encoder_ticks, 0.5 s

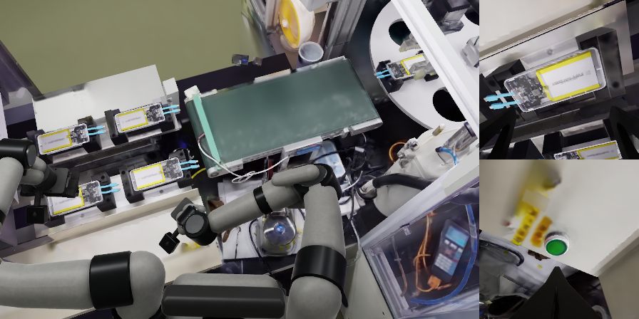R joints -68 5 -102 -115 -22 61 -67, 257 92 182, 14 -11 -98, 64 77 1, 0. L joints -60 90 -61 -99 -95 -71 6, 296 451 306, 0 0 -100, 1 100 0, 89. Camera -49 -10 1336, 40 -1 -92, 2 -100 2
1274,2102,893,745,1798,2740,1284,0,1369,3075,1359,917,968,1237,2111,89

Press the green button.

1321,2086,862,793,1782,2734,1316,0,1369,3075,1359,917,968,1237,2111,90
